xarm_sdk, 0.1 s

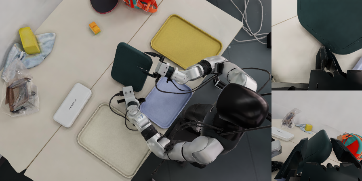R 383 -35 202, 98 20 8, 16 -93 34, 62. L 381 66 10, 52 -58 -63, -67 -74 12, 0. Camera 193 290 1217, 14 -19 -97, -82 -57 0
right.set_servo_cartesian([382.6, -34.5, 202.3, 76.8, -69.7, 113.7])
right.set_gripper_position(635)
left.set_servo_cartesian([380.9, 65.6, 10.3, 169.0, -50.4, -33.6])
left.set_gripper_position(0)

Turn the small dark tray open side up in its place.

right.set_servo_cartesian([382.0, -12.8, 209.8, 71.0, -66.9, 119.8])
right.set_gripper_position(537)
left.set_servo_cartesian([378.6, 49.3, 13.3, 166.9, -51.5, -33.2])
